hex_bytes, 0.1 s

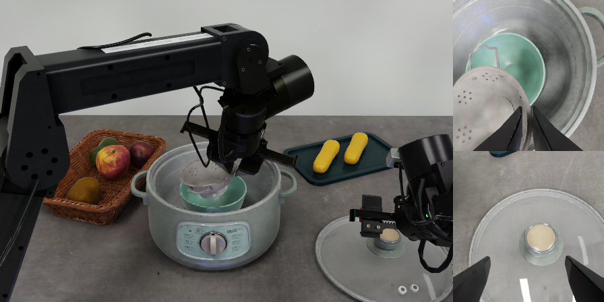R 261 465 563, -2 72 70, 99 9 -7, 65. L 12 395 618, -6 87 49, 93 23 -28, 6. Camera 581, 0 50 86, 100 0 0

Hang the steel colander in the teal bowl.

7FE81281F7CC81D7C53EA8028068108397F780CFFF
